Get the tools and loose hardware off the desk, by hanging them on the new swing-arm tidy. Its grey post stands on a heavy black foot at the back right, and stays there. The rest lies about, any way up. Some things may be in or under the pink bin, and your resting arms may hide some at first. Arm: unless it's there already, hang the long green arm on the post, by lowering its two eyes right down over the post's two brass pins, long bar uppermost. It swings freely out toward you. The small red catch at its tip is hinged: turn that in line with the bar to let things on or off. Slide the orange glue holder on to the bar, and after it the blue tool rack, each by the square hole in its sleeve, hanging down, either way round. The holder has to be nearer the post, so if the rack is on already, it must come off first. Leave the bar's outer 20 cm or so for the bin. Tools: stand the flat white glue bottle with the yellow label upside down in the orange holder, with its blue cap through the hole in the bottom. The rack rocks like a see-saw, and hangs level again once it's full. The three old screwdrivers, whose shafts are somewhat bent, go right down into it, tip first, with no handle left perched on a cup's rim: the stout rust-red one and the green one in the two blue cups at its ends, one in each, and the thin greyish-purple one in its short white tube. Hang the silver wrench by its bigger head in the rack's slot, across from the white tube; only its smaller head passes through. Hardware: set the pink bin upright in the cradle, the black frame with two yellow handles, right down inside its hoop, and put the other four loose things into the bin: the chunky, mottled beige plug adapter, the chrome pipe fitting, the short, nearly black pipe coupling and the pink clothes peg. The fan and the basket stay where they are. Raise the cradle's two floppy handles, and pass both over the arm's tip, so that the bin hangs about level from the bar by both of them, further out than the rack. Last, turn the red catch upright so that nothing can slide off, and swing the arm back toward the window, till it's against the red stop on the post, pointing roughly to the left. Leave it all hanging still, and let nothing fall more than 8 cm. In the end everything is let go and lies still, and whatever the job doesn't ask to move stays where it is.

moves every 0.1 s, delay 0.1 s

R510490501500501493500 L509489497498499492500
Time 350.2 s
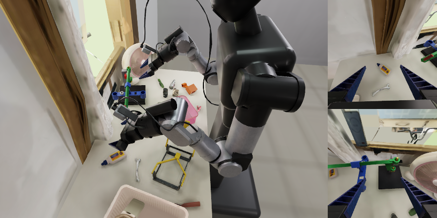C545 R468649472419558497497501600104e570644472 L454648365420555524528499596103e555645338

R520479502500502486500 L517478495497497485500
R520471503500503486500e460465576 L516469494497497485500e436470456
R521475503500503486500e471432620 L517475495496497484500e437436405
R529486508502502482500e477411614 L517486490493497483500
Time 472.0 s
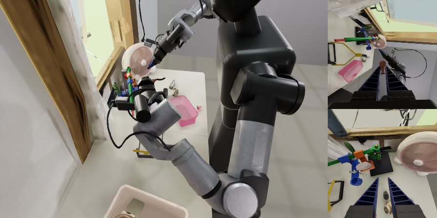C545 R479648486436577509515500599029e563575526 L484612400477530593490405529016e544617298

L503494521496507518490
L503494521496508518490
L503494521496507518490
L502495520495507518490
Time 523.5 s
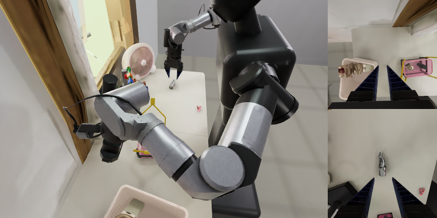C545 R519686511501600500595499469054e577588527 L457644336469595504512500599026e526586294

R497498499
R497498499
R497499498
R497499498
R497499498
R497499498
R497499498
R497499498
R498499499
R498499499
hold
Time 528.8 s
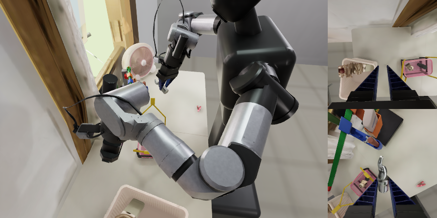C545 R500654441465594504569522569032e530596503 L457644336469595504512500599026e526586294

R493502466504485504490
R492505467504486504490
R492507468503486504490e481488475
R493511470503487503490e483486477
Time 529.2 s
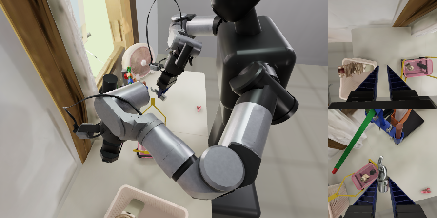C545 R497656426459591500550523583032e522595492 L457644336469595504512500599026e526586294

R491512472504487504490
R493516471504487504490
R493518471503488503490
R494520473503488503490
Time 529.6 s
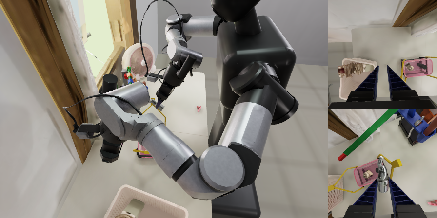C545 R494662414454589496532520592032e517594482 L457644336469595504512500599026e526586294

R493521475503489503490e495504479
R494523476503490502490e496505479
R493523477503490503490
R494525478502490503490
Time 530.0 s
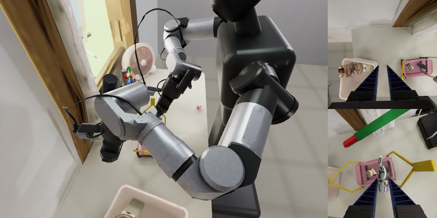C545 R491671403451587492516518597032e516597473 L457644336469595504512500599026e526586294

R494526479502491503490
R496529485502493502490
R498530489502495501490
R499520496
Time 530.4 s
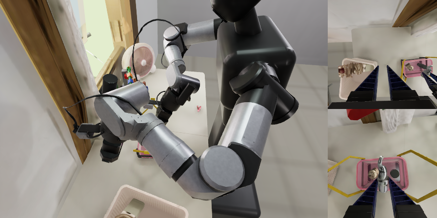C545 R489682395449585488504516599032e516602467 L457644336469595504512500599026e526586294

R500517499e506514498
R499518500e507515500
R501519500
R500515501
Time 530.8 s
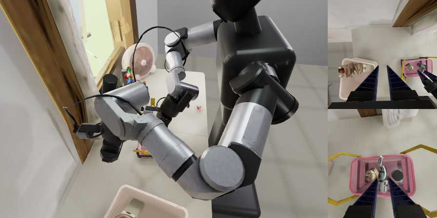C545 R489688395449585488504516599032e518607465 L457644336469595504512500599026e526586294

R501509501
R501507501
R500508500
R500509501
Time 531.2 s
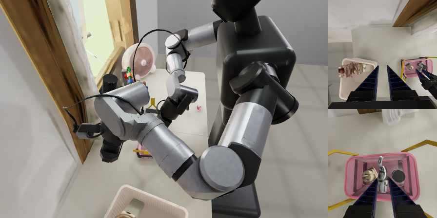C545 R489692395449585488503516599032e519609465 L457644336469595504512500599026e526586294

R500507500
R500506500
R500507500
R500507501
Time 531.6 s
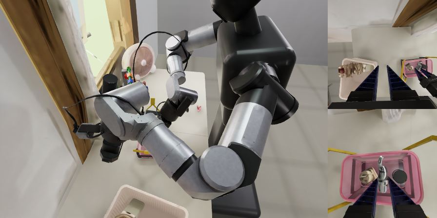C545 R489695395449585488503516599032e519610465 L457644336469595504512500599026e526586294

R500504501
hold
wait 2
R500501500500500500514
R500501500500500500510
